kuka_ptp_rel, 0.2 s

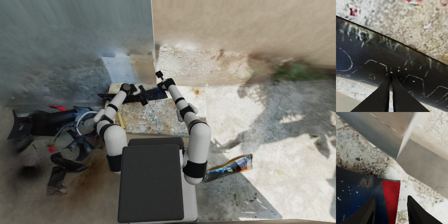R joints -35 -7 -20 -49 1 46 -17, 634 -21 43, 47 27 -84, 53 -84 3, 34. L joints -34 24 -35 -72 -70 -32 -61, 562 149 34, 26 0 -97, -49 86 -13, 3. Camera -180 -23 1201, 46 -3 -89, -4 -100 1

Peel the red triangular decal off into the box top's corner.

R: PTP_REL {A1 -0.02, A2 -0.07, A3 0.17, A4 0.15, A5 -0.05, A6 -0.21, A7 0.02}
R: GRIP(28.4)
L: PTP_REL {A1 0.03, A2 0.01, A3 -0.03, A4 -0.07, A5 0.01, A6 0.06, A7 -0.03}
L: GRIP(3.6)
